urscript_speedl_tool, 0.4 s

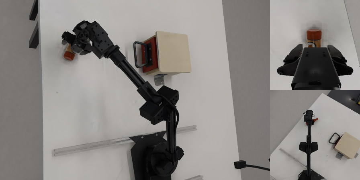R 204 727 252, -1 100 2, -93 -2 35, 55. Camera 766, 50 85 15, 86 -51 0

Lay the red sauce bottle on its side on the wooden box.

speedl(in_tool([0.000, 0.004, 0.017, -0.01, 0.00, 0.00]), a=5)
rq_move(166)
